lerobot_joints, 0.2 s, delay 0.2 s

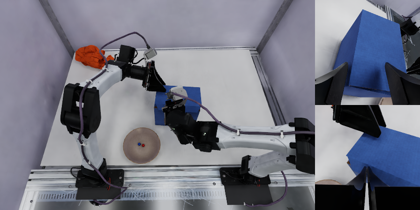R joints 71 80 51 4 50 22, 234 18 205, 91 31 -27, 31 -95 -5, 0. L joints -17 110 84 -26 75 17, 345 29 193, -13 -97 -19, -83 0 55, 64. Camera -137 47 855, 50 1 -86, -1 -100 -2
{"right_j1.pos": 71.4, "right_j2.pos": 80.5, "right_j3.pos": 51.3, "right_j4.pos": 3.7, "right_j5.pos": 50.4, "right_j6.pos": 22.0, "right_grip.pos": 0, "left_j1.pos": -17.1, "left_j2.pos": 110.3, "left_j3.pos": 83.6, "left_j4.pos": -25.6, "left_j5.pos": 75.4, "left_j6.pos": 16.7, "left_grip.pos": 77}

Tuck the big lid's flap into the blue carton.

{"right_j1.pos": 70.5, "right_j2.pos": 80.5, "right_j3.pos": 50.9, "right_j4.pos": 2.6, "right_j5.pos": 51.3, "right_j6.pos": 21.3, "right_grip.pos": 0, "left_j1.pos": -17.2, "left_j2.pos": 110.3, "left_j3.pos": 83.6, "left_j4.pos": -27.0, "left_j5.pos": 75.3, "left_j6.pos": 16.5, "left_grip.pos": 77}
